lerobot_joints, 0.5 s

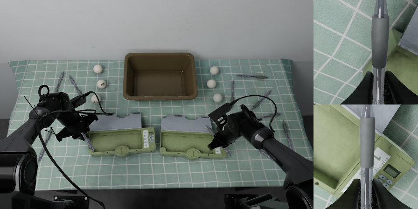R joints 15 84 -42 1 50 -16, 222 -234 81, -1 0 -100, 54 -84 -1, 10. L joints 1 98 -53 -9 59 -30, 251 263 82, -14 -7 -99, 55 -84 -2, 10. Camera 4 12 871, 42 -2 -91, -2 -100 1
{"right_j1.pos": 15.4, "right_j2.pos": 84.5, "right_j3.pos": -41.6, "right_j4.pos": 0.8, "right_j5.pos": 49.8, "right_j6.pos": -15.7, "right_grip.pos": 10, "left_j1.pos": 0.8, "left_j2.pos": 97.9, "left_j3.pos": -53.3, "left_j4.pos": -8.9, "left_j5.pos": 58.9, "left_j6.pos": -30.4, "left_grip.pos": 10}

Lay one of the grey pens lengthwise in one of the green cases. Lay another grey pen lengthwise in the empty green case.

{"right_j1.pos": 26.0, "right_j2.pos": 90.5, "right_j3.pos": -47.7, "right_j4.pos": -0.1, "right_j5.pos": 50.2, "right_j6.pos": -28.1, "right_grip.pos": 0, "left_j1.pos": -7.8, "left_j2.pos": 96.4, "left_j3.pos": -50.7, "left_j4.pos": -12.5, "left_j5.pos": 52.6, "left_j6.pos": -62.3, "left_grip.pos": 2}
